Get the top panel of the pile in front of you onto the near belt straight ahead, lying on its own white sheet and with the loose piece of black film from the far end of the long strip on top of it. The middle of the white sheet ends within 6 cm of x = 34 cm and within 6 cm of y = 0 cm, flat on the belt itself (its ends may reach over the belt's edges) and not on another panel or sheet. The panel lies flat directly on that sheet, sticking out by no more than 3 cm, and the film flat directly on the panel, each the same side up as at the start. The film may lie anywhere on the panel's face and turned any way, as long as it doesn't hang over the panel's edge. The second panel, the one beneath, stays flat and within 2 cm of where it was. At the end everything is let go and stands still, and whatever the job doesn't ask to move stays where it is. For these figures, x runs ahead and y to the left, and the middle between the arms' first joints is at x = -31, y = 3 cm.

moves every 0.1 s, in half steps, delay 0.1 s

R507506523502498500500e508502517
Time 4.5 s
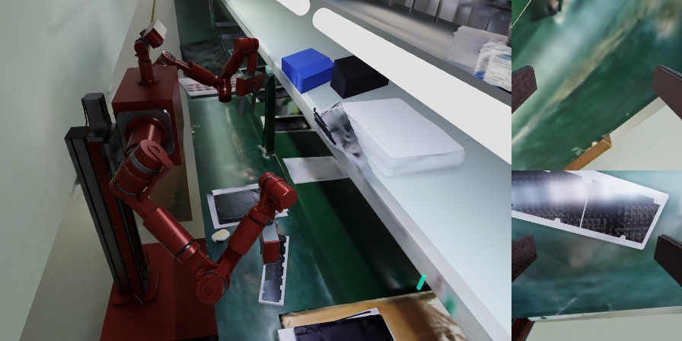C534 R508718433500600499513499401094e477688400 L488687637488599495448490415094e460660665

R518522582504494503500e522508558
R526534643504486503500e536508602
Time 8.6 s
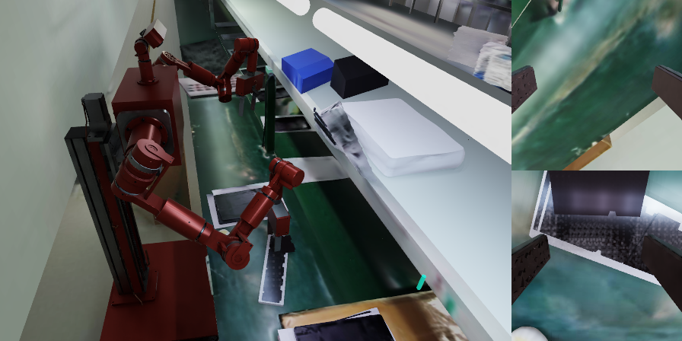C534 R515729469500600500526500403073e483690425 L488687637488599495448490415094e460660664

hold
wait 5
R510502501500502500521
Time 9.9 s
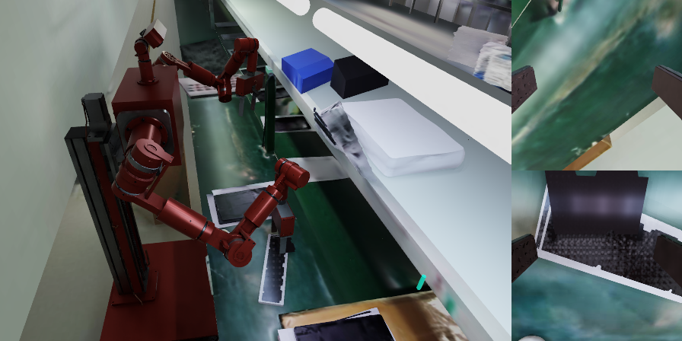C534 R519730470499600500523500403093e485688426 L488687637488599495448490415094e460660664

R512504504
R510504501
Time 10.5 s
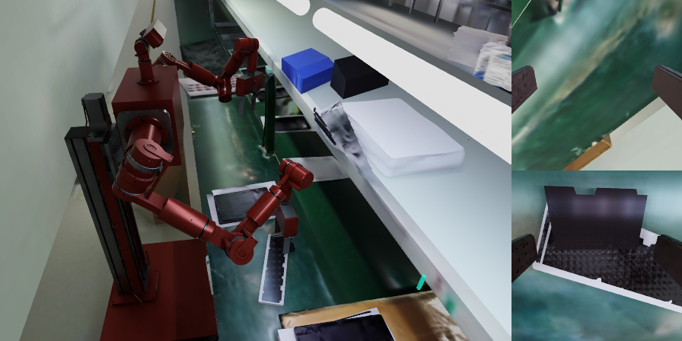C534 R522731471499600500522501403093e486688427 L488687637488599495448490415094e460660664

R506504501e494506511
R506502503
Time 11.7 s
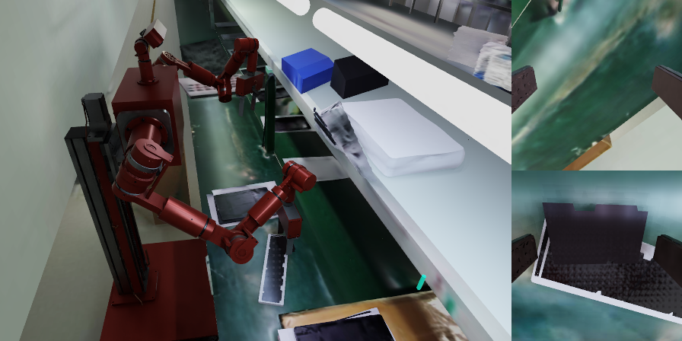C534 R525733472499600500522501403093e486688428 L488687637488599495448490415094e460660664

hold
Re493506509
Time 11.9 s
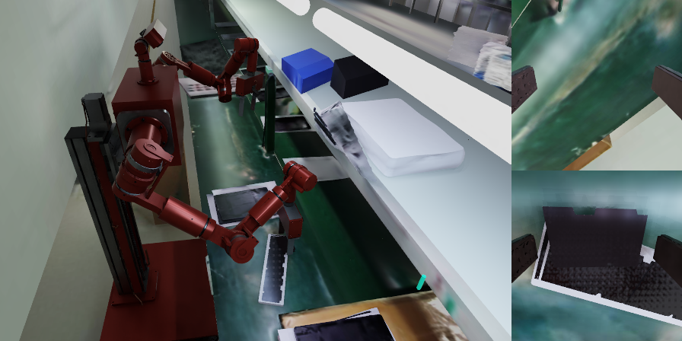C534 R526733472499600500522501403093e486688429 L488687637488599495448490415094e460660664

Re493506509
hold
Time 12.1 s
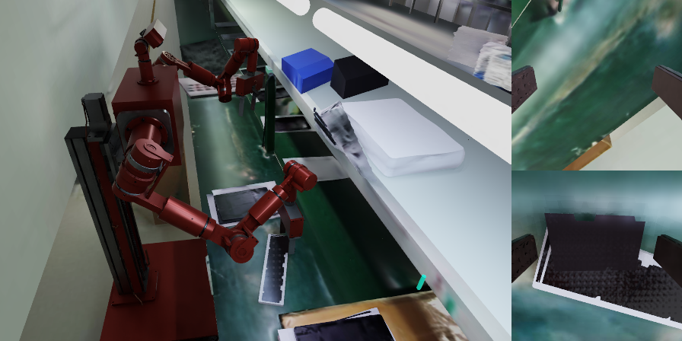C534 R527733472501600501523500403093e486688429 L488687637488599495448490415094e460660664

hold
hold
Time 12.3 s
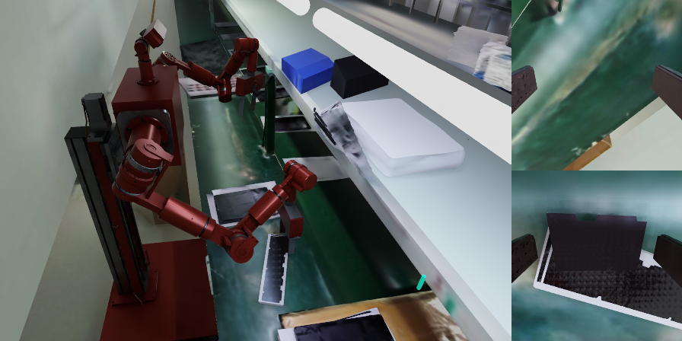C534 R527733472501600501523501403093e486688430 L488687637488599495448490415094e460660664

hold
R498502500500502500493
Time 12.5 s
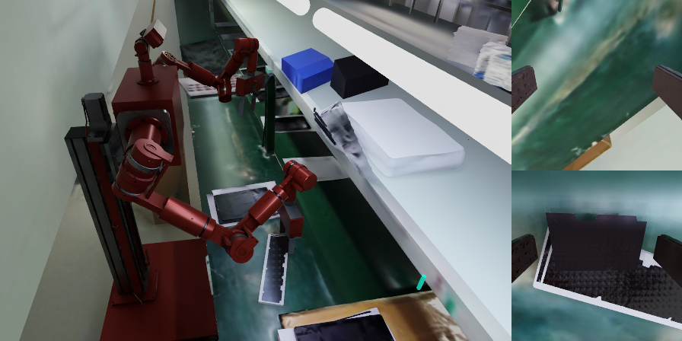C534 R527733472501600501523500403093e485688430 L488687637488599495448490415094e460660664

R496504499500502500493
R498504498
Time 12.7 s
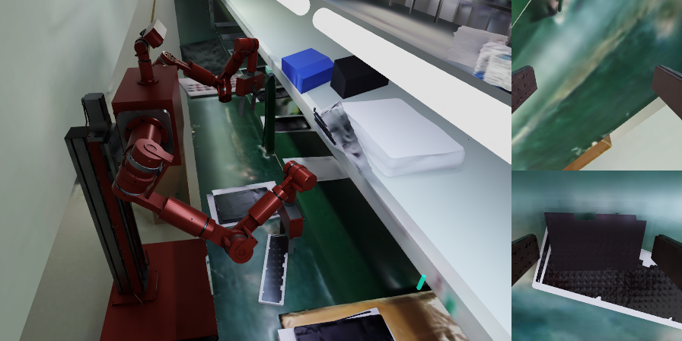C534 R526733472500600501522500403089e485688430 L488687637488599495448490415094e460660664

R498504498
R496504499
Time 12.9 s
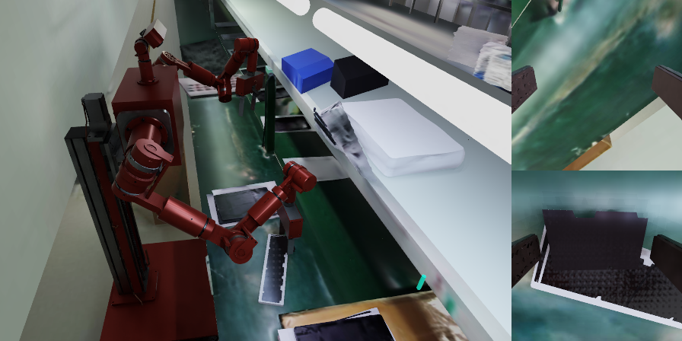C534 R526734472500600500522500403088e485688430 L488687637488599495448490415094e460660664

R496506499
R498504500
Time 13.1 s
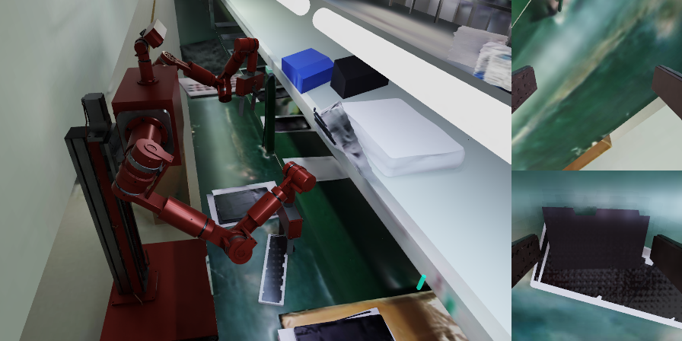C534 R525734472500600500523501403088e485689430 L488687637488599495448490415094e460660664

R498504500
hold
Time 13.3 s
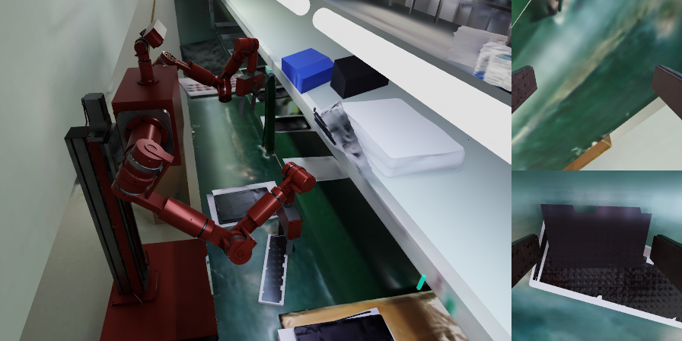C534 R525735472499600500523501403088e484689430 L488687637488599495448490415094e460660664

R498504498
R500504498
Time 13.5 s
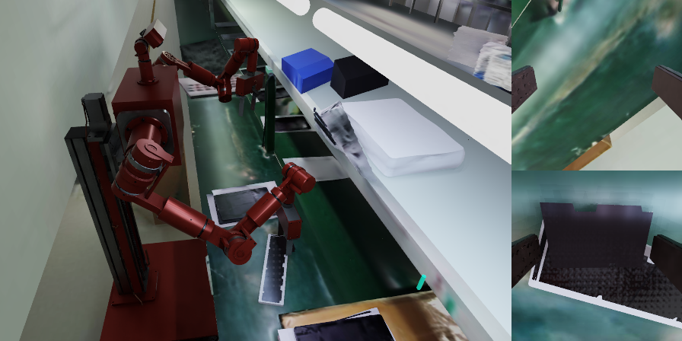C534 R525735472499600500523501403088e484689430 L488687637488599495448490415094e460660664

R500504500
R500504500500500500484
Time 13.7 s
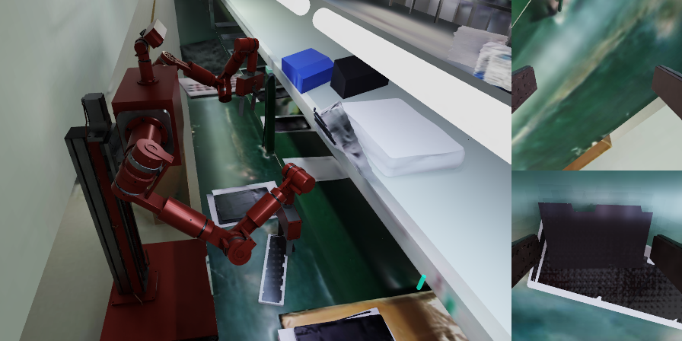C534 R525735472500600501523501403088e484689429 L488687637488599495448490415094e460660664

R500502500500500500484
R500500500500500500494
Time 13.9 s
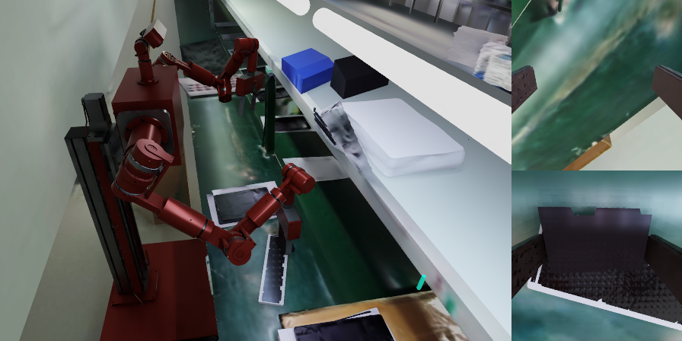C534 R525735472500600501523501403077e484689429 L488687637488599495448490415094e460660664

hold
hold
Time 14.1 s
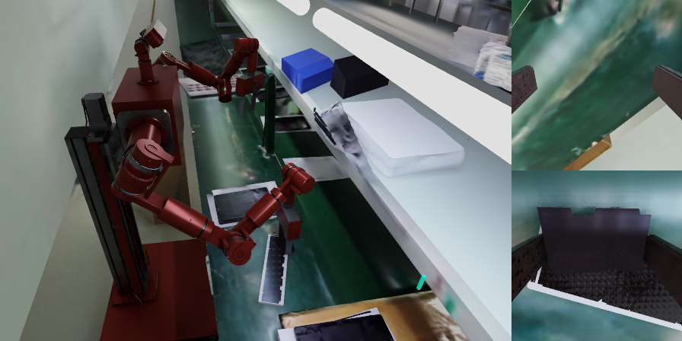C534 R525735472500600501523501403076e484689429 L488687637488599495448490415094e460660664

hold
R500500500500500500507
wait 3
R500494500
R500486500
R500478500
R500474500
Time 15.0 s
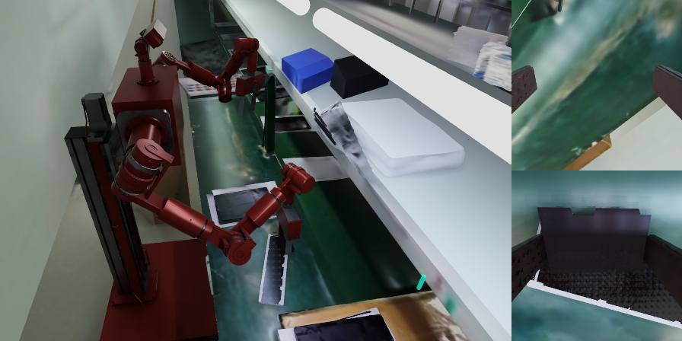C534 R525734471499600500523500403076e484689429 L488687637488599495448490415094e460660664

R500472500
R500478500
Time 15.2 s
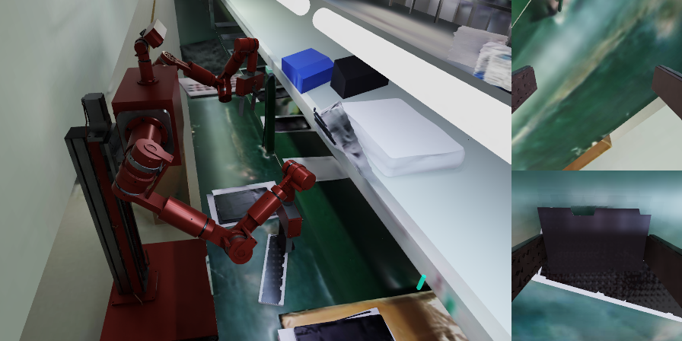C534 R525732471500600500522500403076e485688430 L488687637488599495448490415094e460660664

R500490500
hold
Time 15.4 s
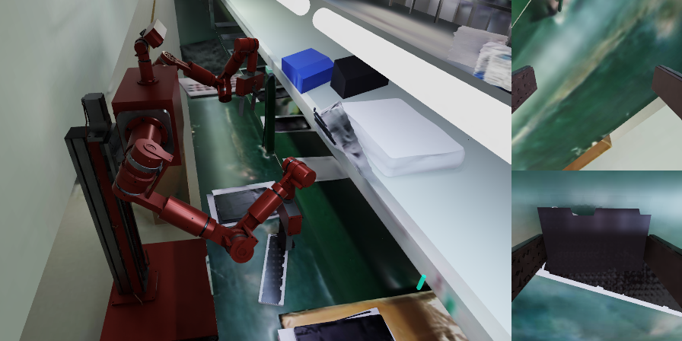C534 R525730471500600500522500403076e486687430 L488687637488599495448490415094e460660664

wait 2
R494502529e502498516
R475506601502498502500e505490559
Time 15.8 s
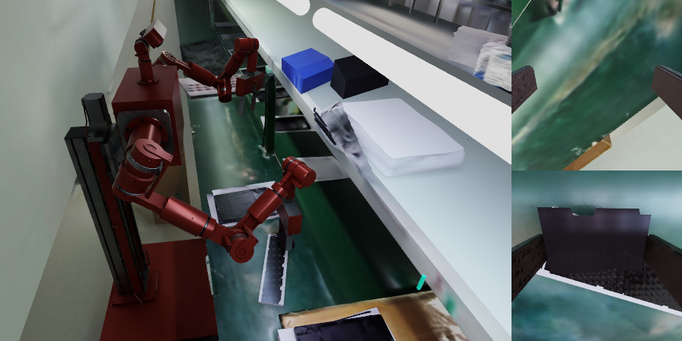C534 R525729472500600500522500402076e486687431 L488687637488599495448490415094e460660664

R446506674504496503500e505480606
R419502710e497470633
